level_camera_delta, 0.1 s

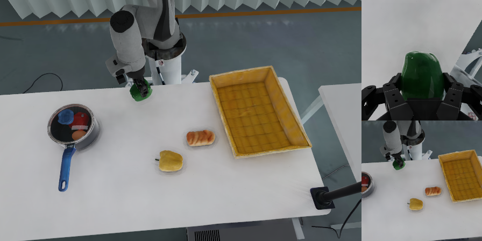R -167 787 555, 0 100 0, -50 0 86, 64. Camera 882, 0 89 46, 100 0 0

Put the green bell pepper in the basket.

R499495501500500500460
